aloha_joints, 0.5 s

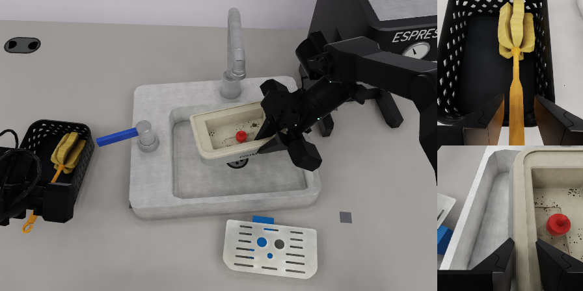R joints 18 133 96 -55 -44 -87, 368 -72 105, -23 66 -72, 96 29 -4, 21. L joints 6 70 18 -1 9 9, 267 335 83, 56 -6 -82, -9 -100 1, 31. Camera -4 -6 710, 52 2 -85, 4 -100 0
[0.101, 1.222, 0.323, -0.022, 0.160, 0.150, 0.38, 0.315, 2.323, 1.681, -0.957, -0.774, -1.515, 0.26]

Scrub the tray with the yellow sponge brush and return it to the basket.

[0.092, 1.380, 0.320, 0.133, 0.161, 0.146, 0.37, 0.315, 2.323, 1.681, -0.957, -0.774, -1.515, 0.00]
